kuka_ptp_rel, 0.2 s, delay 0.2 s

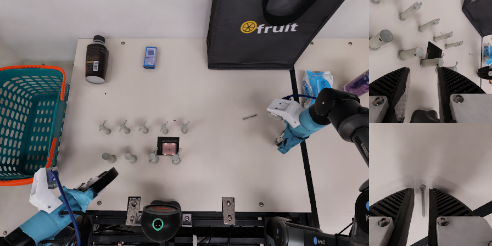R joints -11 97 -54 3 58 -61, 259 -320 20, -9 6 -99, 75 -65 -11, 17. L joints -23 15 -13 -18 43 -40, 140 175 124, 64 -48 -60, 15 -68 71, 32. Camera 107 -24 691, 29 1 -96, 1 -100 -1

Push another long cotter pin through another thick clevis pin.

R: PTP_REL {A1 -0.07, A2 0.01, A3 0.03, A4 0.00, A5 -0.01, A6 -0.07}
R: GRIP(18.4)
L: GRIP(33.1)
